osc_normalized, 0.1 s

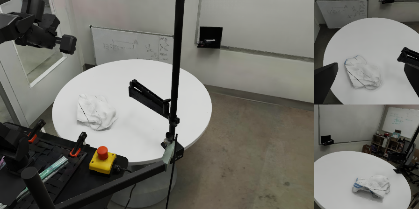R 351 -4 481, 76 -1 -65, -2 -100 0, 86. Camera -356 -614 937, 72 24 -65, 33 -95 1

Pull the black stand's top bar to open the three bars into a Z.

[0.039, -0.032, -0.013, -0.053, 0.031, 0.025, -1.00]
